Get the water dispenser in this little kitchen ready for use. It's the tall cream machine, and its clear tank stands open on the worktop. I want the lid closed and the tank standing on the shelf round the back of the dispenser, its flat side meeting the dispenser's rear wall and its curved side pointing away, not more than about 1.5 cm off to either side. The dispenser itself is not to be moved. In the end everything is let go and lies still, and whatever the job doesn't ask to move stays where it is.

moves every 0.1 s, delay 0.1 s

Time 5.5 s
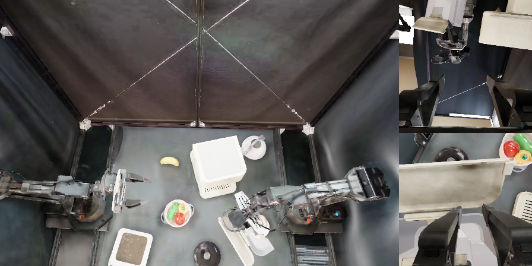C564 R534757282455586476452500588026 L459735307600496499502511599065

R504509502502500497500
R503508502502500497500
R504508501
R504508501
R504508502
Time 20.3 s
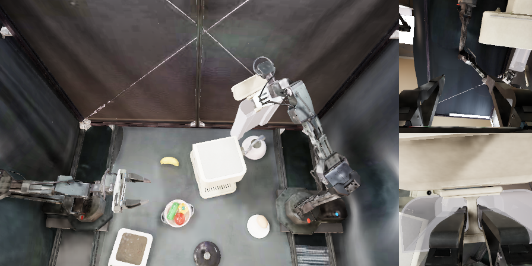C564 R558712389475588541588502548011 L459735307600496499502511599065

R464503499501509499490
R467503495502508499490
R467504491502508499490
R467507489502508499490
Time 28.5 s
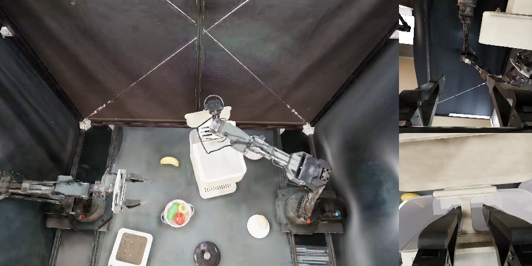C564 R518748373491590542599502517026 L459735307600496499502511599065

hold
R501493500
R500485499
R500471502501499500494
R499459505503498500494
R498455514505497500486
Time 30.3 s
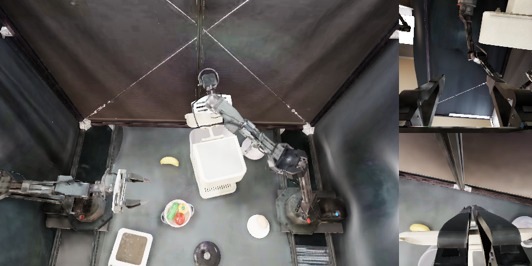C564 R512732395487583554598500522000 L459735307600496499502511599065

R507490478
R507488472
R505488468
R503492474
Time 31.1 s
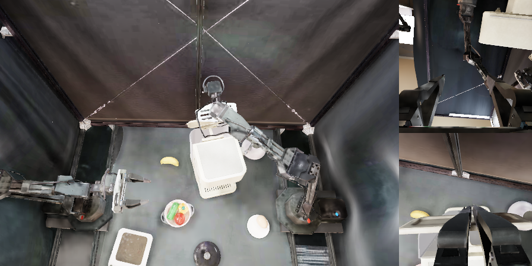C564 R516729384488585552598501520000 L459735307600496499502511599065

R502499484
R502498486
R501499486
R502499486
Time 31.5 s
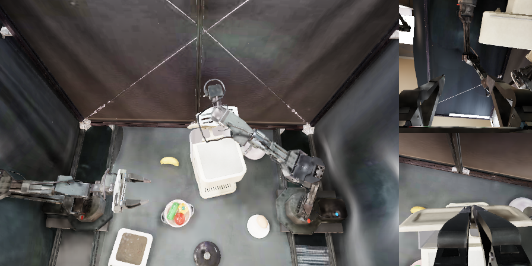C564 R517729380488585552598501520000 L459735307600496499502511599065

R501500486
R502500486
R501500489
R500499492
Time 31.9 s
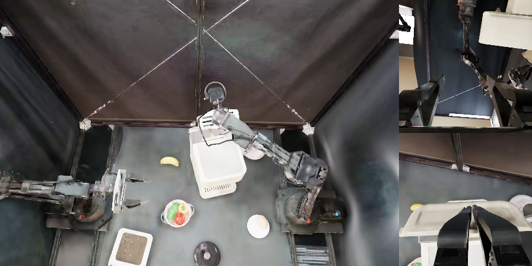C564 R517729377488585552598501520000 L459735307600496499502511599065

R501499494
R501499495
R501499495
R499499495
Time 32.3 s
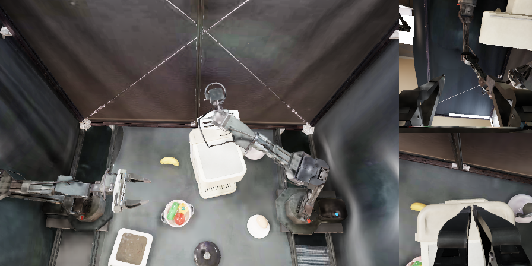C564 R518729376488585552598501521000 L459735307600496499502511599065

R499500497
R500500498
hold
hold
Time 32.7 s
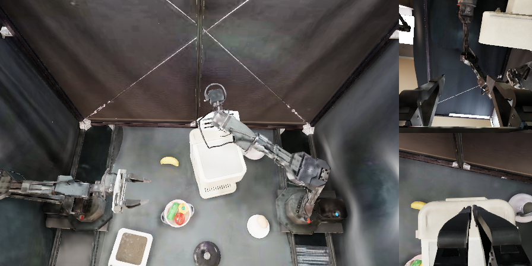C564 R518729375488585552598501521000 L459735307600496499502511599065

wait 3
R506498496500500500514
R513495491500499500511
R522490484500500500532
R528487478500500500524
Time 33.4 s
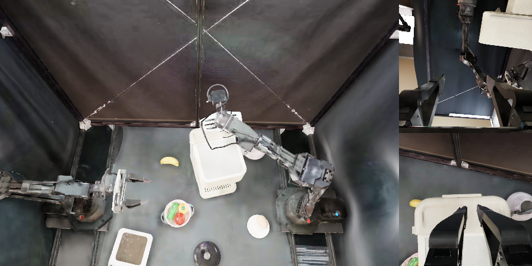C564 R521728373487585551598501522017 L459735307600496499502511599065

R526488480500500500513
R526478482500500500522
R526470482500500499521
R521469486500500499520
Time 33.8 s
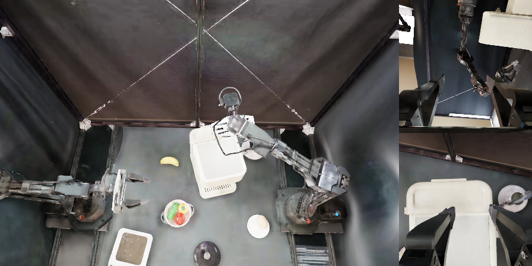C564 R530722366487585551598502522049 L459735307600496499502511599065

R514471490501500500510
R506484496501500499505
R502492499
R499497500
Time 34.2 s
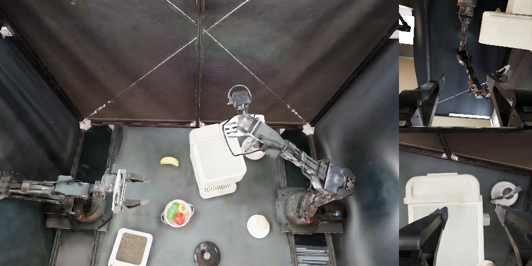C564 R535714362487585552598502522064 L459735307600496499502511599065

R498498501
R498499501
R498500501
R498501500
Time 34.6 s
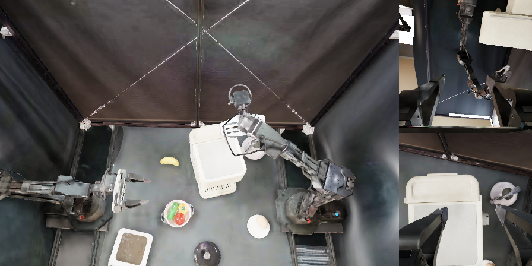C564 R535713362487584552598502522064 L459735307600496499502511599065

R498501501
R498501501
hold
hold
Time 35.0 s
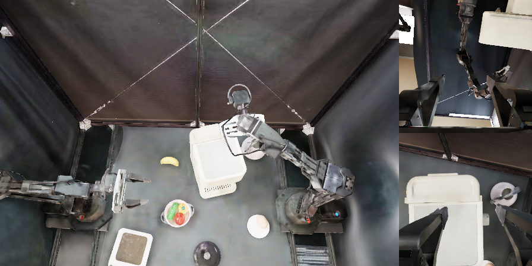C564 R535713362487584552597501522064 L459735307600496499502511599065

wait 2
R503501497499498500500
R506501493498496499500
R513502484497490498500
R519503477496485498500
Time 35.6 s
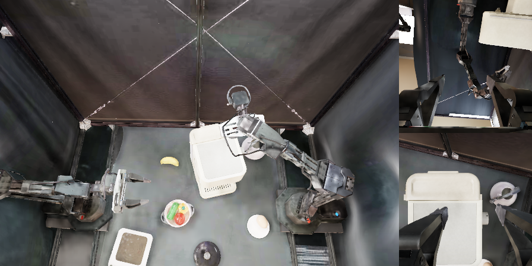C564 R535713361486585550597500526064 L459735307600496499502511599065

R522503472495482498494
R523504470494481497494
R523506469494480496493
R524507469494480496500
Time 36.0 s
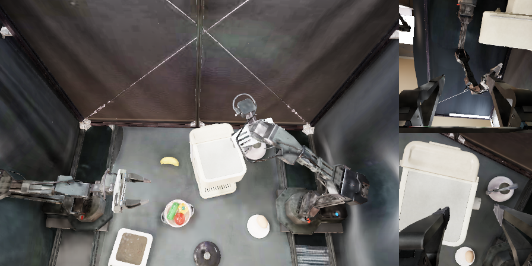C564 R542713352479588542588498548058 L459735307600496499502511599065

R524507469494481496495
R524507469493481496500
R523508468493480496495
R523510469493480495500
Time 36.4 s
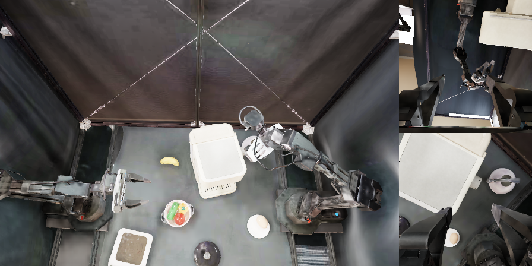C564 R550715341473591531573498569052 L459735307600496499502511599065

R523511469494481495495
R522513469494481495500
R520517469494480495494
R517520467495479495495
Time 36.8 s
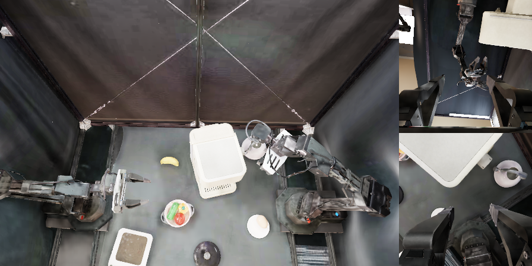C564 R558717330472594520554498584046 L459735307600496499502511599065

R515525467496479494493
R514529467496479494495
R514531468497479494493
R513533469497479494495
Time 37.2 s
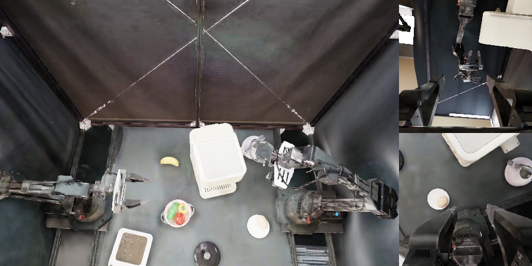C564 R564724320473596510530498595037 L459735307600496499502511599065

R507524479497486495500
R507524479497487495494
R509528476498485495495
R507524479498487496500
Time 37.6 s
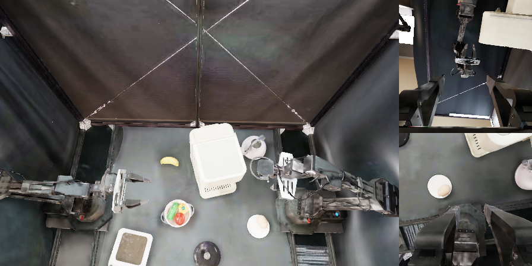C564 R568732312476597504511498599030 L459735307600496499502511599065

R507528480498487496494
R509533480498487495494
R510534479499486495500
R510537480499487495495
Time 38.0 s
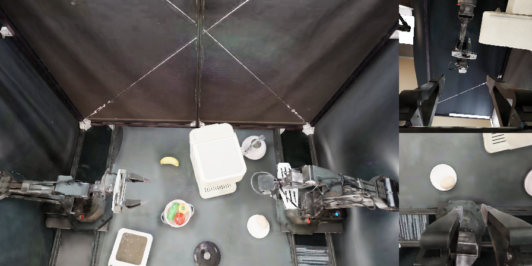C564 R571740305479598500494498600024 L459735307600496499502511599065

R511540482499488495495
R511543483499489495500
R511543484500490495495
R511544485500490495495
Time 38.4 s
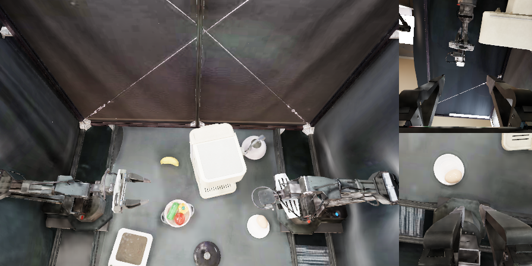C564 R574753299483599498480499598018 L459735307600496499502511599065

R512543485500490495500
R509530490499494496500
R508531491500494497500
R508537491500494497500
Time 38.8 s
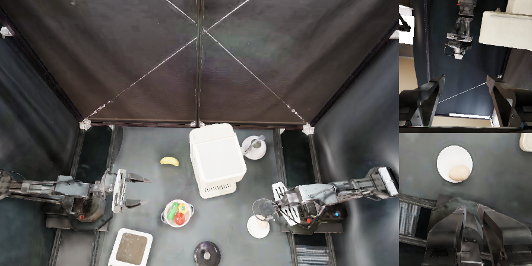C564 R577764295486599497469499595014 L459735307600496499502511599065

R510543490500493496500
R508531493500496496500
R507529495499497496500
R506529497500498496500
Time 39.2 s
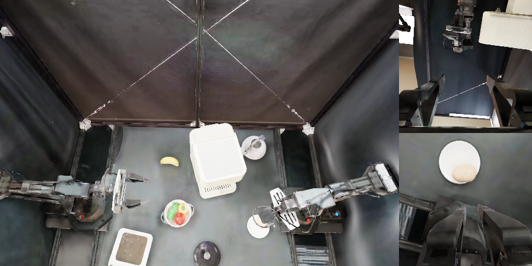C564 R579775293487599496462499593014 L459735307600496499502511599065

R507530497500498496500
R507527497500498496500
R506523498500499496500
R506519498500499496500
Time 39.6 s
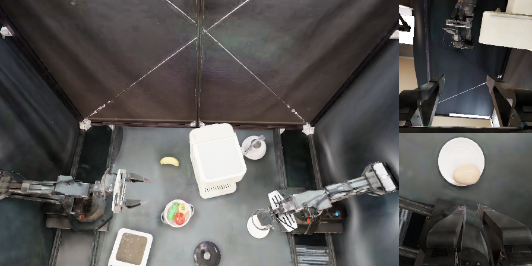C564 R579782292488599496460499592014 L459735307600496499502511599065

R506517499500499497500
R506516499500499497500
R505515499500499497500
R505514499500499497500
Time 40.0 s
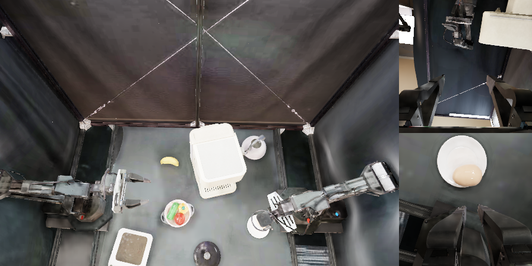C564 R580786292489599496459499591014 L459735307600496499502511599065

R506515499500499496500
R506512499500500496500
R505509499500500497500
R505507499
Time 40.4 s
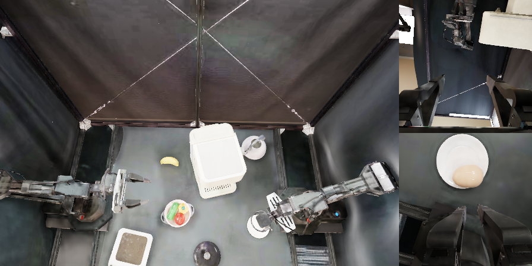C564 R580789292489599496458499591014 L459735307600496499502511599065

R505506499499501497500
R505506499499501497500
R504506499500501497500
R503504499
